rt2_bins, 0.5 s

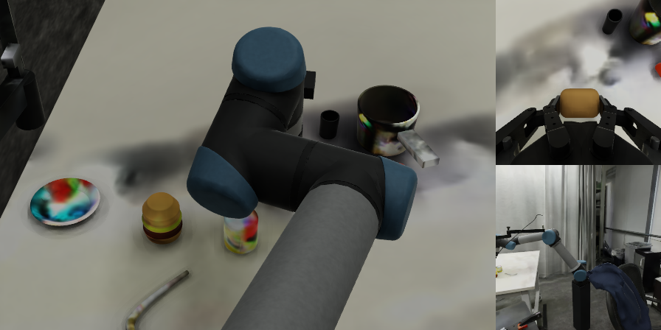R 721 -415 855, 33 -16 -93, -45 -89 -1, 56. Camera 15 -147 1561, 71 -23 -67, -31 -95 0

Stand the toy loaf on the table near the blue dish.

0 128 128 129 128 128 128 206
